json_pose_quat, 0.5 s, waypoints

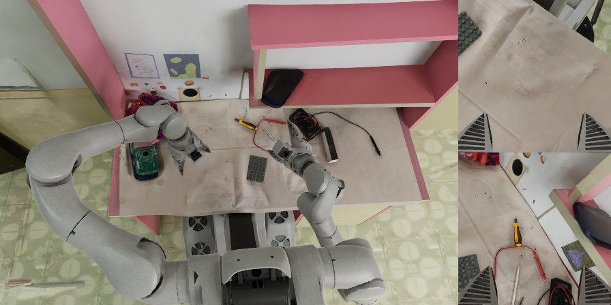R 471 -166 181, 76 17 -62, 59 -58 56, 114. L 437 150 110, 0 -11 -99, -57 81 -9, 119. Camera -42 41 1258, 40 -2 -92, -9 -100 -2
{"right": {"position": [0.471, -0.166, 0.181], "rotation": [0.125, 0.785, 0.443, 0.415], "gripper": 0.114}, "left": {"position": [0.437, 0.150, 0.110], "rotation": [0.018, 0.300, -0.952, 0.053], "gripper": 0.119}}

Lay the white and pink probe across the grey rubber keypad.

{"right": {"position": [0.471, -0.150, 0.153], "rotation": [0.168, 0.735, 0.546, 0.365]}, "left": {"position": [0.437, 0.154, 0.110], "rotation": [0.015, 0.298, -0.953, 0.049]}}
